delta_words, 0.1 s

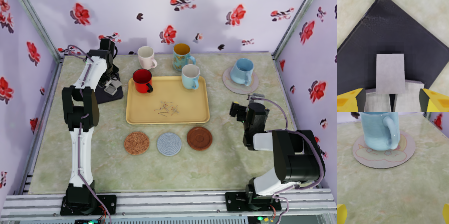R 344 877 541, 19 45 87, 97 1 -22, 93. L -292 894 708, -24 91 33, 60 -13 79, 55. Camera 955, 0 86 51, 100 0 0

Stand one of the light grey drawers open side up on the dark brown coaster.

R right 0 L left 5 down 15 away 4 tipnear 1 cw 1 tipleft 1 close 1
